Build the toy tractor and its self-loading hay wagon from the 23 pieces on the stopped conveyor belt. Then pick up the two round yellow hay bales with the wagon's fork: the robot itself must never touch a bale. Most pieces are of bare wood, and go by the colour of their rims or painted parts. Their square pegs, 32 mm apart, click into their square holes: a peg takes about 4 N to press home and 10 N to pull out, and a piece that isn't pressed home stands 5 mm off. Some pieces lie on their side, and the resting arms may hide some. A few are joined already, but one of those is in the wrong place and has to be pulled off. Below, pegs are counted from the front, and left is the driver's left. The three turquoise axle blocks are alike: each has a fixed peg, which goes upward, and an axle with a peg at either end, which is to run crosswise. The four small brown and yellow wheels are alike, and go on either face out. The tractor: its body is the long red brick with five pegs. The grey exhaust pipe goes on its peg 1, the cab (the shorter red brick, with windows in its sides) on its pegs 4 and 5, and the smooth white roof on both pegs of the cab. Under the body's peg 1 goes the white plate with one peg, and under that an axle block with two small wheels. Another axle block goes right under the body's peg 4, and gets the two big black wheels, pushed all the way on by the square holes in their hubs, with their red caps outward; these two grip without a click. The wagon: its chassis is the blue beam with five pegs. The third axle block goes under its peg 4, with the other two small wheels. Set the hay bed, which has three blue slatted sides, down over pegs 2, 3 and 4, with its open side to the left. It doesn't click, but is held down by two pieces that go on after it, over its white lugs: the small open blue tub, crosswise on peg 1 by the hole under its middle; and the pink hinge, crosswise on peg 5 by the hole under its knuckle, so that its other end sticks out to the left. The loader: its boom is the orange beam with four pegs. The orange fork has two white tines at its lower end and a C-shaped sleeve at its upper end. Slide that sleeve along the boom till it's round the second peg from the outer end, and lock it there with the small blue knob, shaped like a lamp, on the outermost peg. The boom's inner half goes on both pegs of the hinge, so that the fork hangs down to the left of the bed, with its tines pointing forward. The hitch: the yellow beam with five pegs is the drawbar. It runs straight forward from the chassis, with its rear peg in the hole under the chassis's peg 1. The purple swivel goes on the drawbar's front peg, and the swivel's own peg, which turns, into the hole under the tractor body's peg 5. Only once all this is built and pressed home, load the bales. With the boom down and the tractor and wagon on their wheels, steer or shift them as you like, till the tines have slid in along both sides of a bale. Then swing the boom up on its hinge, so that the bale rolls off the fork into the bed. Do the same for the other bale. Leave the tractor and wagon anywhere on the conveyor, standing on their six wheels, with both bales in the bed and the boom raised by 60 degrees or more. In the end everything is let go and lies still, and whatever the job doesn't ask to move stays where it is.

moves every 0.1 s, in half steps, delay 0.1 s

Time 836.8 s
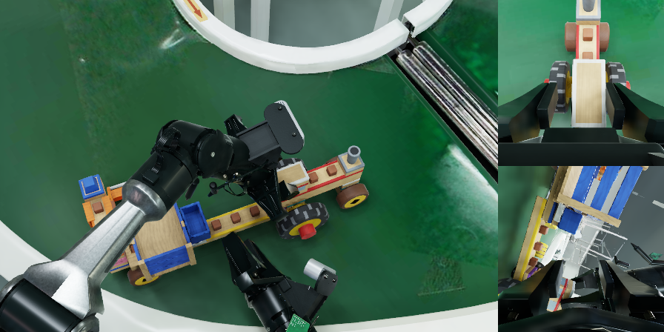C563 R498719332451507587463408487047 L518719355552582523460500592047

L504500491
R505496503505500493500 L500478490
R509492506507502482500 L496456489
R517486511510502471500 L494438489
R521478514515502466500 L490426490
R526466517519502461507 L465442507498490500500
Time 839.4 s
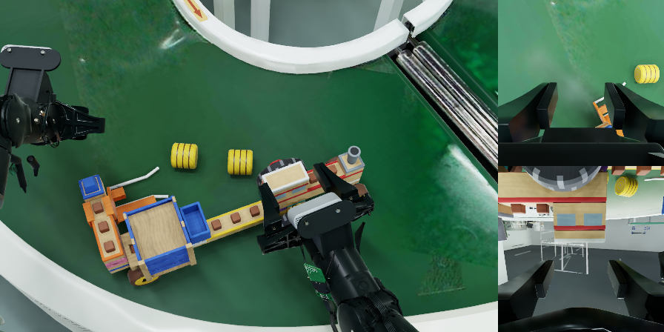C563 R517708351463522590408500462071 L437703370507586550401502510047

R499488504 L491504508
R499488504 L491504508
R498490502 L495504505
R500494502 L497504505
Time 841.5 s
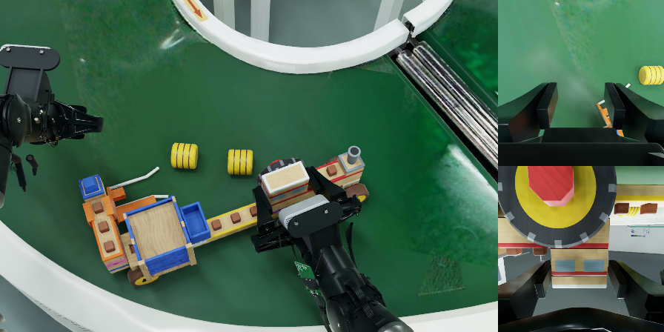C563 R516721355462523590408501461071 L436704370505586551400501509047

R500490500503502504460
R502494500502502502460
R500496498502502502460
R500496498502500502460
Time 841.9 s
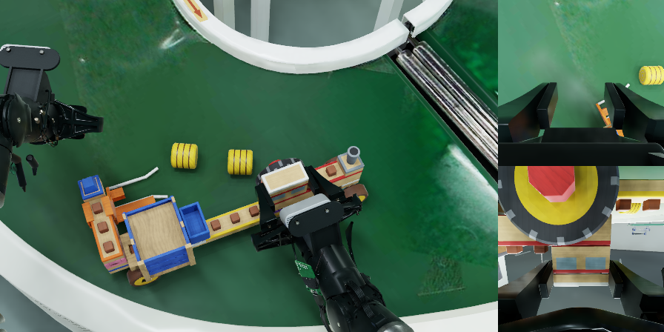C563 R516720356463522590408500462063 L436704370505586551400501509047

R500496498502500500460
R491482494503500495490
R480466490506498489490
R475458489507498486490
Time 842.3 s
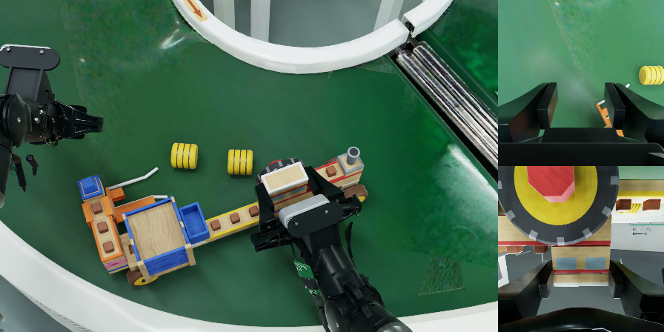C563 R515720355464522591407500463063 L436704370505586551400501509047

R476452491511498483490
R487452497511498485490
R496454501512498489490
R499456504511498492490
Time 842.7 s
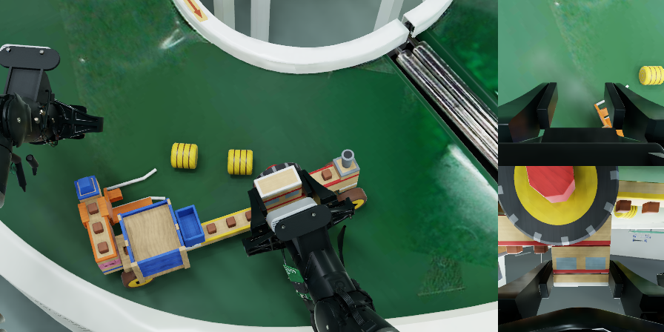C563 R513720354466525590407505463063 L436704370505586551400501509047

R497456505511498494490
R496458503511498494490
R496458503513496493490
R495456503513496493490
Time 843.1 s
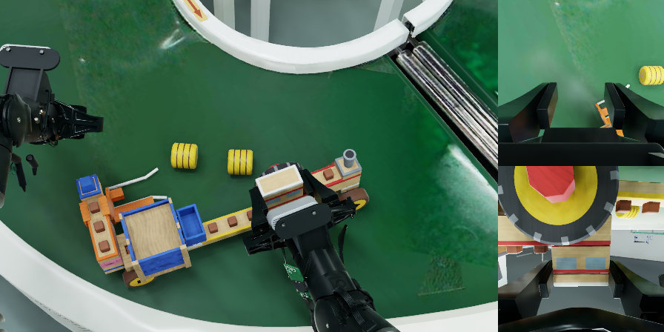C563 R514719354467526591407505464063 L436704370505586551400501509047

R494458501513496493490
R495462503511496496490
R496472503508498498490
R498484502
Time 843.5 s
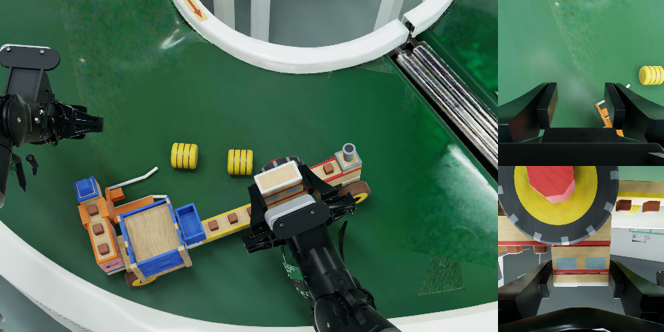C563 R513716354466523591408509463063 L436704370505586551400501510047

R500492502
R500496502
hold
hold
hold
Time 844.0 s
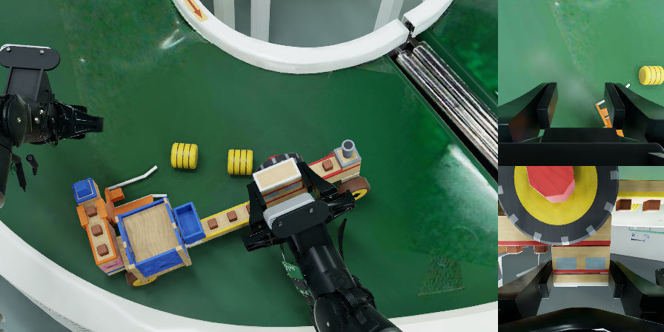C563 R513714355465522591408510462063 L436704370505586551400501510047

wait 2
R493498495500504500490
R484496493502510502490
R481498490502516500490
R481500490500518502490
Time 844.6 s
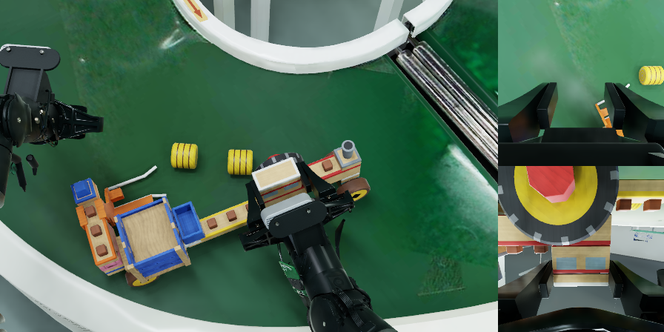C563 R512714354468522592407511465063 L436704370505586551400501510047

R481506490500520502490
R484506491500522502490
R481504490500526502490
R478500490500526502490
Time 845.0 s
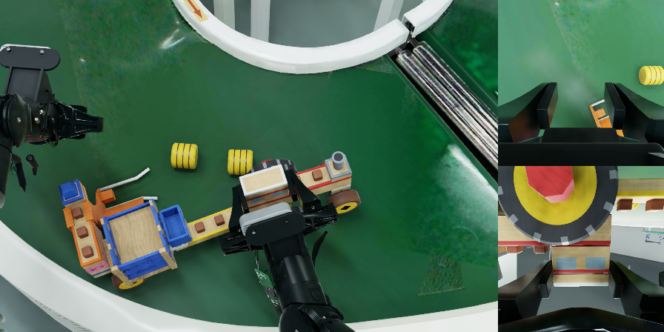C563 R508714352477521595404512475063 L436704370505586551400501510047

R473496487502528502490
R468492484502528502490
R465490481503528504490
R463488479503526504490
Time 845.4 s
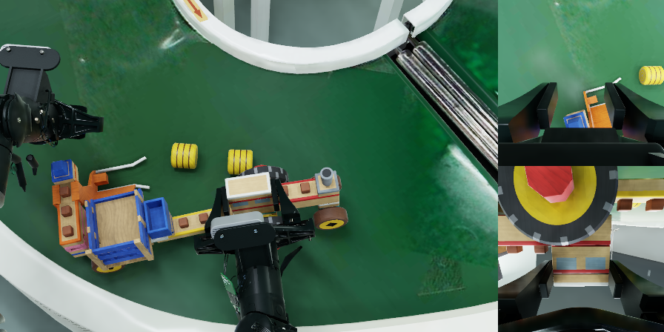C563 R503713350493520598401512491063 L436704370505586551400501510047

R463488479503522504490
R461488481505518503490
R465486487507512503490
R465484491507506503490
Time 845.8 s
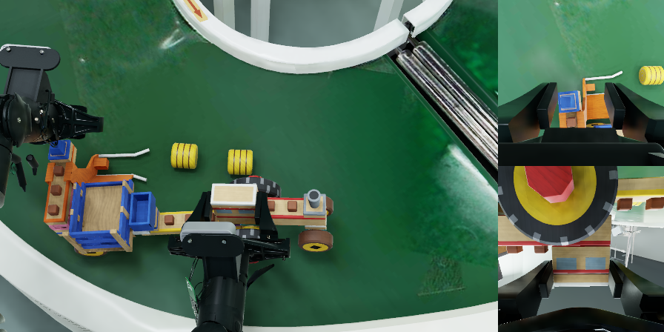C563 R499713346510521597401512508063 L436704370505586551400501510047

R489498496502510502490
R512514500500516502490
R516508501502512500490
R517496503507508494490
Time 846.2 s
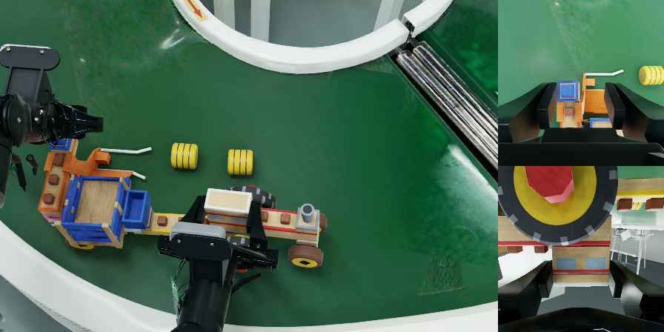C563 R497715344518525595402508516063 L436704370505586551400501510047

R515484505511506492490
R515482505512504489490
R515482505512504489490
R515482505514504489490
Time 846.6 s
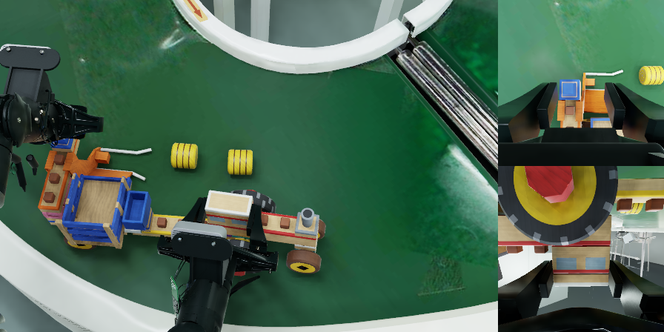C563 R497716344518527594402507517063 L436704370505586551400501510047

R515482505512504491490
R517484503511506492490
R518488500507506494490
R520490500505508497490
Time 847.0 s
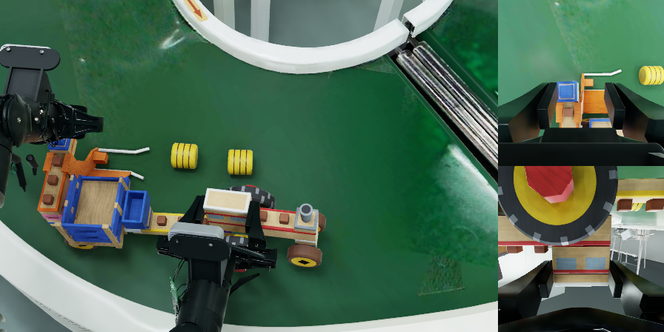C563 R497715345517523596402509515063 L436704370505586551400501510047

R520494500504508499490
R520492498504508497490
R520492498504508497490
R518492498504508497490
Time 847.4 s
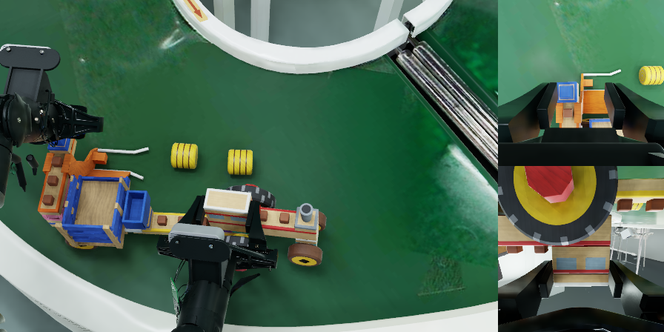C563 R497715345517522596402509515063 L436704370505586551400501510047

R518492498502508498490
R518492498502508498490
R518496507502498498490
R517502515502488498490
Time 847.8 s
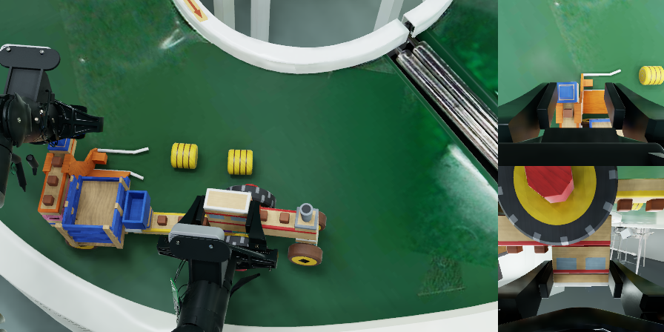C563 R497715345517522596402510515063 L436704370505586551400501510047

R520510516500482500490
R510518516497478507490
R497530513495476513490
R483540508491474516490
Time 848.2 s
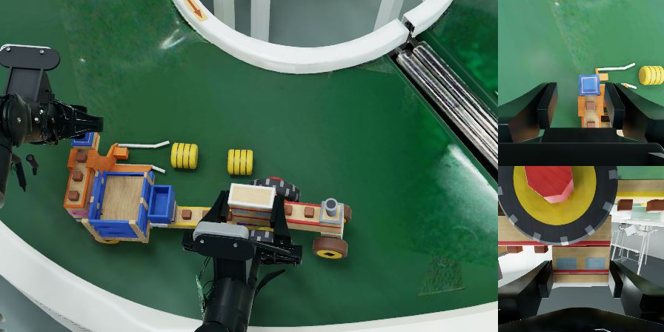C563 R507714347519517597402512517063 L436704370505586551400501510047

R466540503489472517490
R462540502487476517490
R459540500487478517490
R461540498487480517490
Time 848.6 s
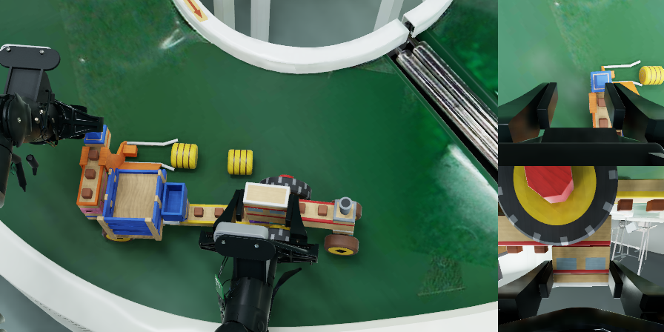C563 R511716348516516597402509515063 L436704370505586551400501510047

R461540498487480515490
R452534496487478515490
R446528495487476515490
R439524492487474515490
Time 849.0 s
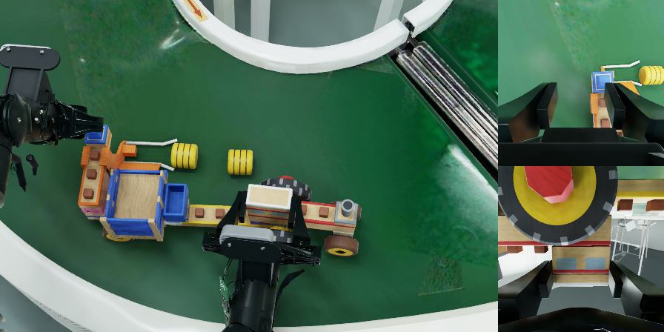C563 R512717348515515598401506514063 L436704370505586551400501510047

R441526492484476513490
R443528493484476513490
R445528493484478511490
R447528492484480511490
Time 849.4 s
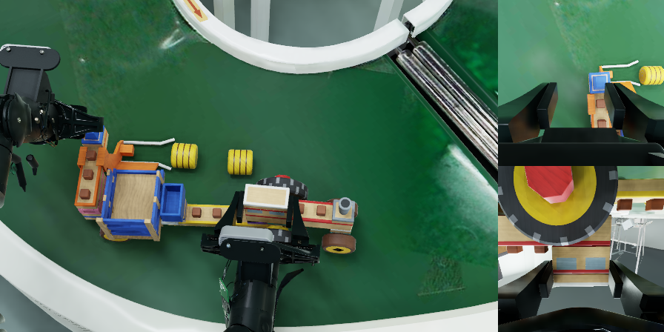C563 R510717348513515598401505512063 L436704370505586551400501510047

R449530492484480511490
R449528492484480511490
R452528494486482511490
R458526494488484509490
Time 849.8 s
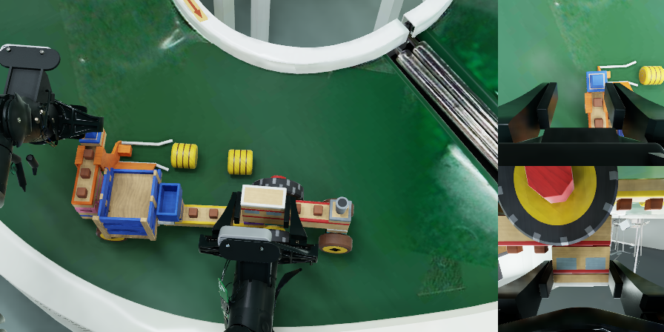C563 R509718347510516598401503510063 L436704370505586551400501510047

R464522495489486504490
R475518497492490502490
R483510497494494501490
R489506498
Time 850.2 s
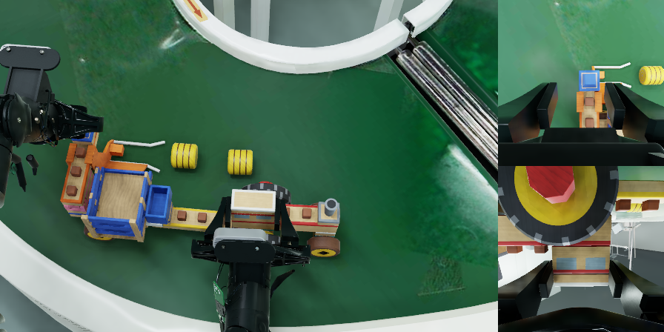C563 R505720347505520598400500505063 L436704370505586551400501510047

R491506498
R496506499
R498504498
R498504498
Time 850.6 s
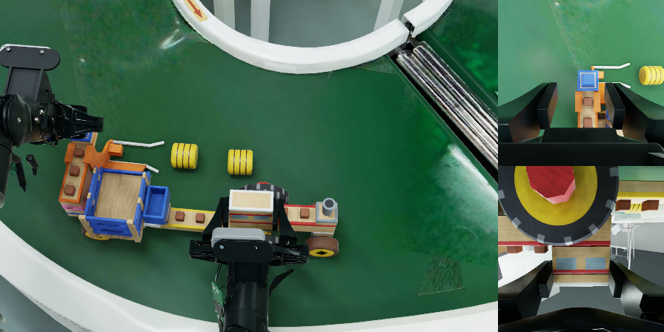C563 R505720347504521598400500504063 L436704370505586551400501510047

R514512491498506498490 L524506499500502500507
R533520483498512498490 L550510496498502500507
R560520486498516498490 L564512495
R583524489497518496490 L564514495498502500500
R591524494497516496490 L558514496
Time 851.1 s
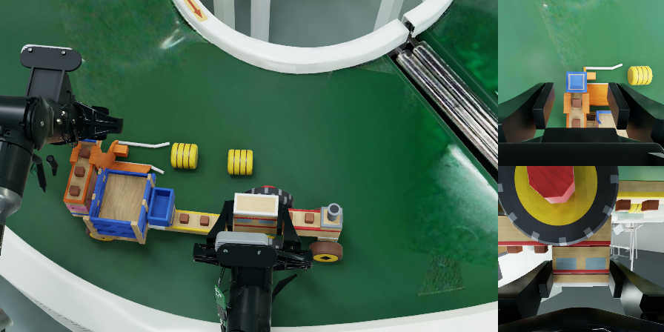C563 R508720345507521598400500507063 L444704370506586551401501511053

R591526496497514496490 L555512497
R569524498499512496490 L535512499
R563524497499510496490 L531510500500500502500
R561526498497508496490 L529506502
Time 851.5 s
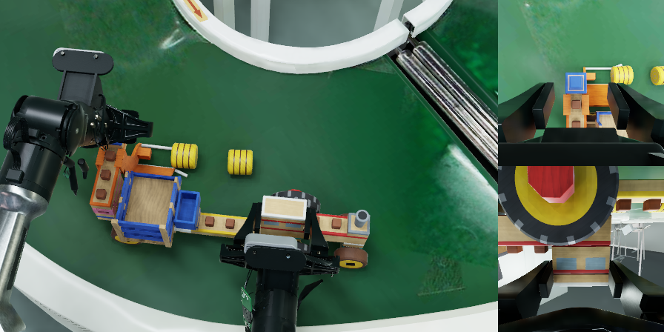C563 R517720344510521597401500511063 L453705369507586550401501512053

R559526498497508496490 L527504503
R557528498497508495490 L523504503
R551528500497508495490 L519502504
R545528499497508495490 L515500503
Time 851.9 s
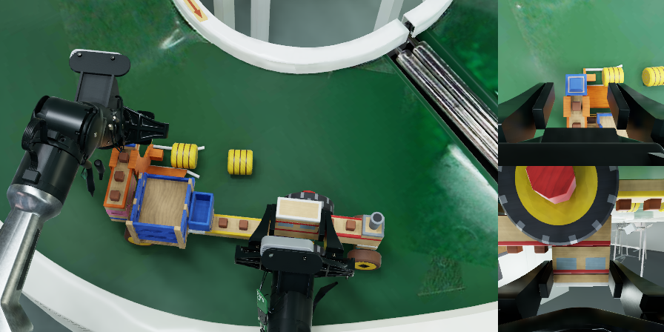C563 R522720343511521597401500511063 L458705370507586551401501512053

R543528499497508495490 L513502501
R535522499497506496490 L506506501
R526518499498504498490 L502508498498498502500
R520514498498502498490 L500510498
